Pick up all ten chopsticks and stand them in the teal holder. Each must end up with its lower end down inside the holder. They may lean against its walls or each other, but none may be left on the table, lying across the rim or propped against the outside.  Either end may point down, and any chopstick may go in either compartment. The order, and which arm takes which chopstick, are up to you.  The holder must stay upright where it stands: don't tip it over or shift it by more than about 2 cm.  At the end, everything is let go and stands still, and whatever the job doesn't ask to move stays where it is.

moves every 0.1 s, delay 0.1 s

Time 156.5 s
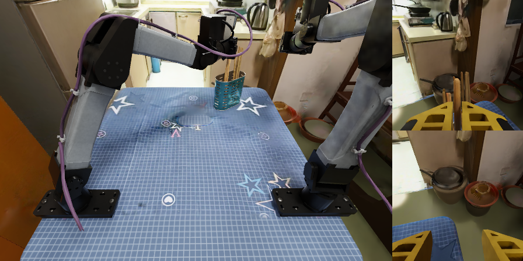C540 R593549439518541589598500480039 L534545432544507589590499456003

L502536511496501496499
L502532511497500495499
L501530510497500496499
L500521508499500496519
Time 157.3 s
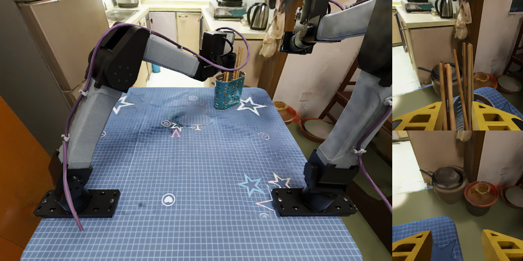C540 R593549439518541589598500480039 L535557434544513589590497456021

L499506506501501496500
L499506506501501496500
L499506506501500496500
L494485493503499494500
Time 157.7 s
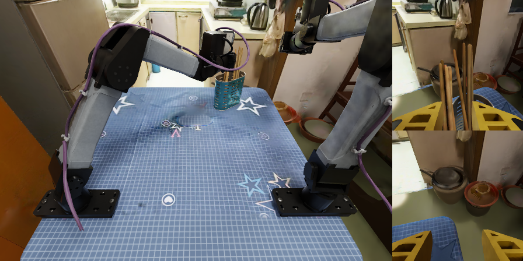C540 R593549439518541589598500480039 L535557434544513589590497456021

L490465481506499492500
L485457470506499491500
L481438464508498488500
L487436472510498487500
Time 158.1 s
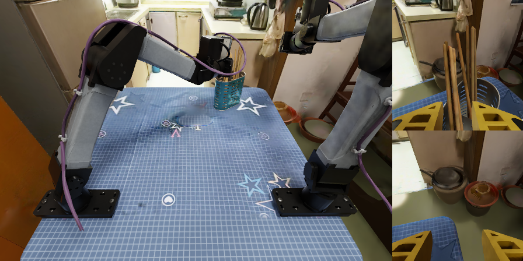C540 R593549439518541589598500480039 L531561429544517588590498456021

L490443477509498487500
L486461476505498491500
L481476470501498495500
L483476470501498495500
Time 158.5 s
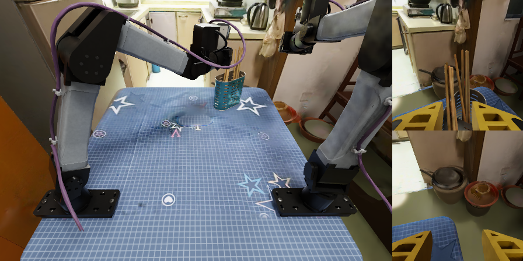C540 R593549439518541589598500480039 L528550421544512589590496456021

L485472472502498495520
L486477476501498496520
L485486480500498498510
L488490486
